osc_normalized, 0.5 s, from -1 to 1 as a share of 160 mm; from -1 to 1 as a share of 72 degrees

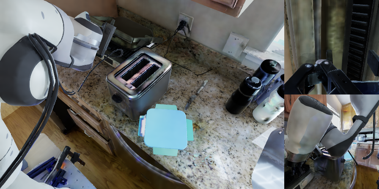R 645 317 173, 70 4 -71, -71 -1 -70, 54. Camera 159 -279 790, 44 36 -82, 63 -78 0

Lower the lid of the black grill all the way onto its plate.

[-0.085, -0.003, -0.237, -0.001, 0.009, -0.001, -0.24]
